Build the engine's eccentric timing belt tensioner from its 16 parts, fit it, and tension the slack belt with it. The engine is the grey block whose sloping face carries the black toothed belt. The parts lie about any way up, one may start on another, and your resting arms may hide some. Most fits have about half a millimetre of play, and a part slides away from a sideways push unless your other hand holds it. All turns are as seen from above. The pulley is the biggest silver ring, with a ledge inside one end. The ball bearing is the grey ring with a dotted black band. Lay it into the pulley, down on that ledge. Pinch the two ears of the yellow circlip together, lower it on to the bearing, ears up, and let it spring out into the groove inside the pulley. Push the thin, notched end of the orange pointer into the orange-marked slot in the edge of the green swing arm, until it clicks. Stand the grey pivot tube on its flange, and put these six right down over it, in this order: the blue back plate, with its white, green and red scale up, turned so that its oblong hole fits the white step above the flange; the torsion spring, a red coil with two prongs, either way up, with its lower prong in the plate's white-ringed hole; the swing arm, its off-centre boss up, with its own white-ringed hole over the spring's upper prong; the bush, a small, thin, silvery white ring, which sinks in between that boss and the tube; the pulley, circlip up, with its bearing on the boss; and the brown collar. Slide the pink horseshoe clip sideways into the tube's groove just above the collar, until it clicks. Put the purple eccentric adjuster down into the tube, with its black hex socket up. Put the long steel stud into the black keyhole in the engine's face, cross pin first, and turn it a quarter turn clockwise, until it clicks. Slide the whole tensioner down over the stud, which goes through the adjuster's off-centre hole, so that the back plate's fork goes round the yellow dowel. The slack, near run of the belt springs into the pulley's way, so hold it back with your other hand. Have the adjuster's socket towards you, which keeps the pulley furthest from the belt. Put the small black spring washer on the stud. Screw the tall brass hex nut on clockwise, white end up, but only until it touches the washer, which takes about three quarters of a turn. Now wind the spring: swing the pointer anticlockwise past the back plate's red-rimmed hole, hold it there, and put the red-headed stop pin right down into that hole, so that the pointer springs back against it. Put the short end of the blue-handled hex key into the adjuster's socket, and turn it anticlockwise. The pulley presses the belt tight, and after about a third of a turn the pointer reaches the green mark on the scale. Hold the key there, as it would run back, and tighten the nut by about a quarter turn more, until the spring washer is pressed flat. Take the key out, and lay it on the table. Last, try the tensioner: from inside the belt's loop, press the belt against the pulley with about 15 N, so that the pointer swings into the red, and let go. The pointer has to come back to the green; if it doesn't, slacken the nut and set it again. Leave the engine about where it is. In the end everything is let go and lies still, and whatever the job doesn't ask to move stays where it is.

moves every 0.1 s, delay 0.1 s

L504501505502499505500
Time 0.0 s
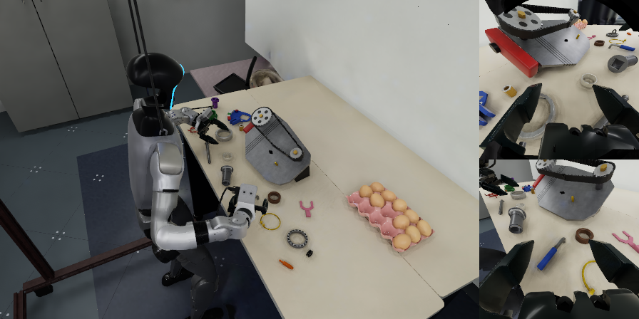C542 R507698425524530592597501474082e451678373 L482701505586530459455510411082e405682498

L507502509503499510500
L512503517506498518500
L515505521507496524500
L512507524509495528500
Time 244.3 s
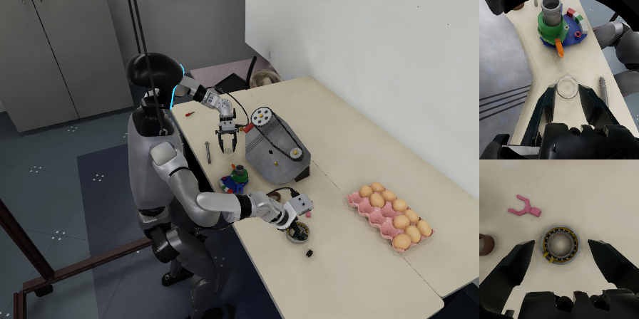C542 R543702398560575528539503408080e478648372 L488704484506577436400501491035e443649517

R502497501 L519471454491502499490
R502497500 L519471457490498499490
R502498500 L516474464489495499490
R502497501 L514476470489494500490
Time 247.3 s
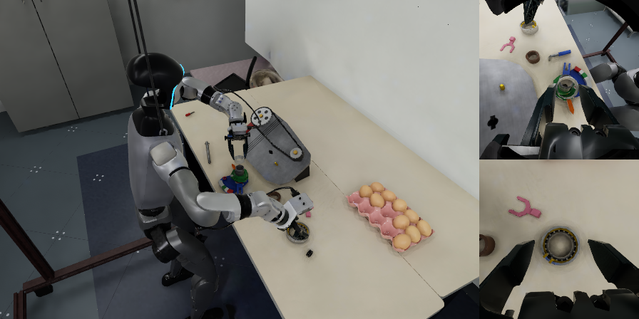C542 R543701398561574528539503408080e478648372 L498692460509564423401500488035e452649512

L501504488501500500490
L500505490
L500505495
L499505498
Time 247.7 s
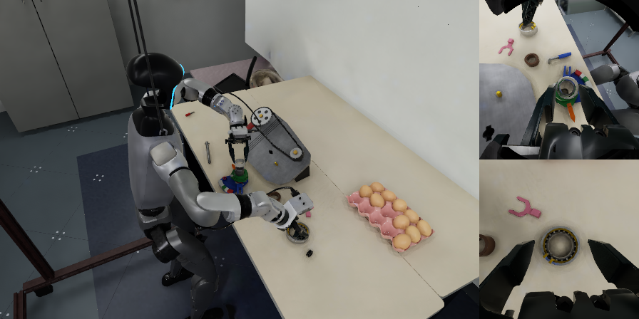C542 R543701398561574528539503408080e478648372 L498693457509564424401500488035e454649511

L498505500
L498506500
L498505501
L499504500
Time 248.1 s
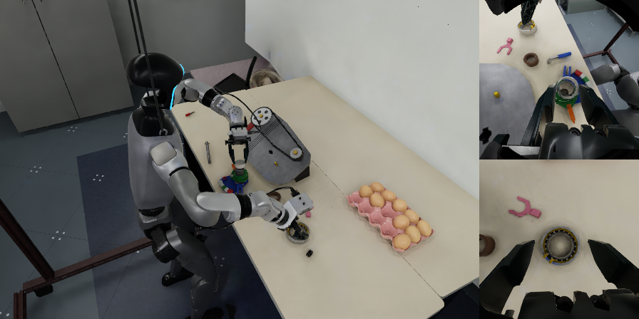C542 R543701398561574528539503408080e478648372 L498693456509564424401500488035e454650510

L499503500
L499503501
L499503501
L499503501
L498503501
L498503501
L499503501
L499503501
L499503501
L498503501
L499503501
L499503501
L499503501
L498503501
L499503501
L499504501
L499505501
L498506500501499501490
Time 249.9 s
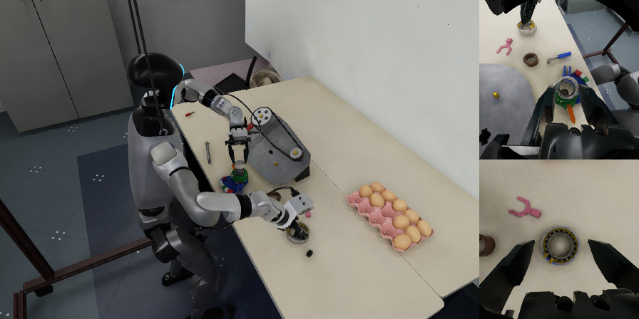C542 R543701398561574528539503408080e478648372 L498694456509564424401500488035e454650510

L498507501
L498507500
L498506499
L499505498502500501490
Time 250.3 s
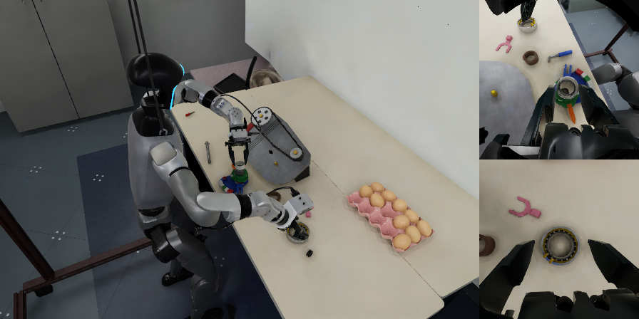C542 R543701398561574528539503408080e478648372 L498695456510565424401500487035e455650510

L499505499503500502490
L499505500505500502490
L499504500506500501490
L499504500506500501490
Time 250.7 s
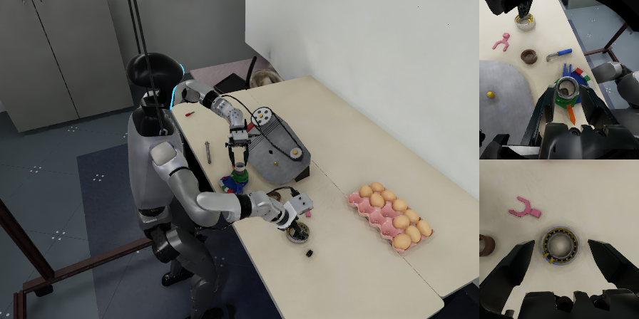C542 R543701398561574528539503408080e478648372 L498696456509568427401499487035e456650509

L499504500506500501490
L499504500506500501490
L499504500507500501490
L498505501505500501490
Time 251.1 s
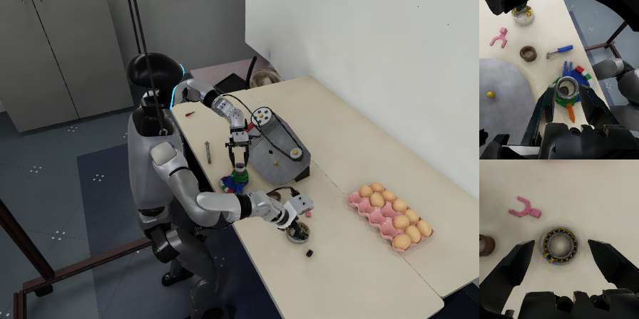C542 R543701398561574528539503408080e478648372 L498696455508572431401499487035e457649508

L498506501503500501490
L498505501
L499504501
L499503501
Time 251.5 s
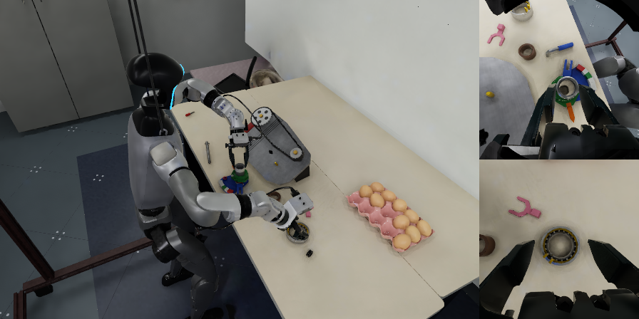C542 R543701398561574528539503408080e478648372 L498697456508575434401499488035e458648508

L499503501
L498503501
L498503501
L499502501
L499502501
L499502501
L499502501
L499502501
L499502501
L499502501
L499502501
hold
L500506501
L500511501
L500512500
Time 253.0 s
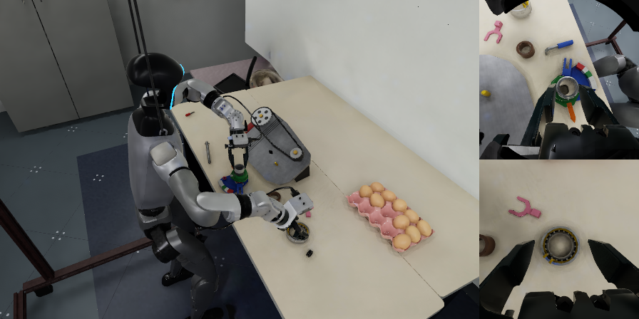C542 R543701398561574528539503408080e478648372 L497699456507575434401499487035e458649508

L501509500
L501507500
L501506500
L501504499
